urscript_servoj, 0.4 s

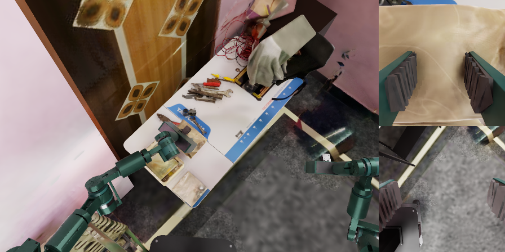R joints -76 61 114 -121 30 127 9, 443 -453 232, 26 0 -97, -1 -100 0, 80. L joints 30 94 -30 -41 -40 59 -18, 588 68 113, 36 -29 -89, -62 -78 0, 40. Camera 71 48 1430, 40 1 -92, 6 -100 2
servoj([-1.3204, 1.0685, 1.9981, -2.1056, 0.5292, 2.2225, 0.1502]) # right
rq_move(0) # right
servoj([0.5195, 1.6392, -0.5165, -0.7138, -0.7030, 1.0213, -0.3112]) # left
rq_move(129) # left

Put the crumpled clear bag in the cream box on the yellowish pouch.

servoj([0.6219, 1.5188, -0.5469, -0.9686, -0.6496, 1.1055, -0.3584]) # left
rq_move(255) # left
